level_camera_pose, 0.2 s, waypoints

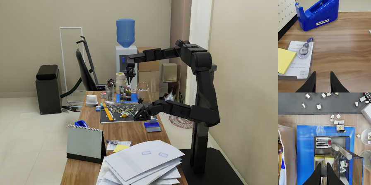R -86 673 2069, -7 93 -36, -99 -10 -8, 8. L -23 689 1410, -86 50 -5, -6 -1 100, 20. Camera 824, 0 34 94, 100 0 0
R478668767493593464401490492008 L494672602414550495494499600020

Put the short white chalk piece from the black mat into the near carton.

R478672769494593464401491493002
